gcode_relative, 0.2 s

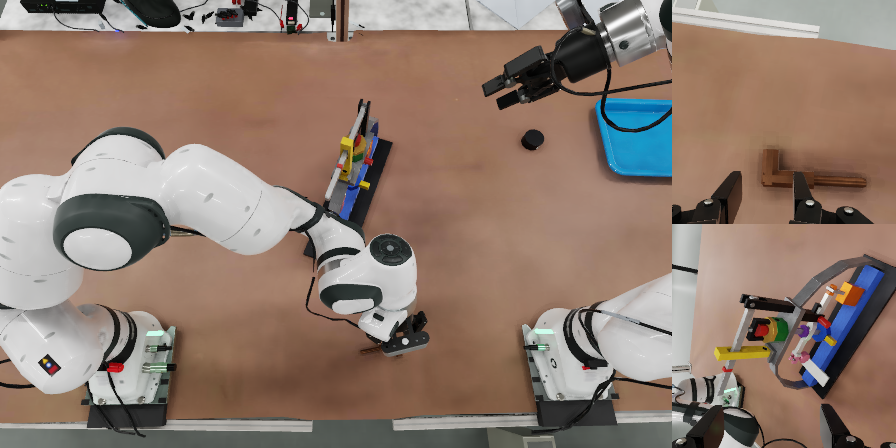R 384 -254 453, -5 75 -66, 18 -64 -74, 70. L -8 -108 76, -34 -14 -93, -22 97 -7, 40. Camera -88 36 1046, 36 0 -93, -1 -100 0

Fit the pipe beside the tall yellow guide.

T1 G91 G1 X0.0 Y0.0 Z0.0 A0.0 B0.0 C0.0 S69.5
T2 G91 G1 X-0.5 Y-0.1 Z-0.5 A0.0 B0.0 C0.0 S39.8
